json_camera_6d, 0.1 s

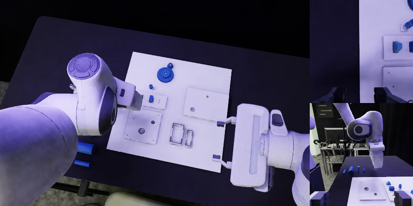R 164 95 599, -93 -8 35, 21 -92 33, 77. L -136 2 767, 5 28 96, 98 19 -10, 33. Camera 807, 0 -33 -94
{"right": {"position": [0.164, 0.095, 0.599], "rotation": [-0.299, -0.380, -0.875, 0.207, -0.921, 0.329], "gripper": 0.077}, "left": {"position": [-0.136, 0.002, 0.767], "rotation": [0.212, -0.940, 0.269, 0.976, 0.190, -0.104], "gripper": 0.033}}

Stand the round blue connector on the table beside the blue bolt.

{"right": {"position": [0.164, 0.095, 0.599], "rotation": [-0.300, -0.379, -0.875, 0.207, -0.922, 0.329], "gripper": 0.078}, "left": {"position": [-0.097, -0.024, 0.782], "rotation": [0.205, -0.932, 0.300, 0.979, 0.195, -0.063], "gripper": 0.033}}
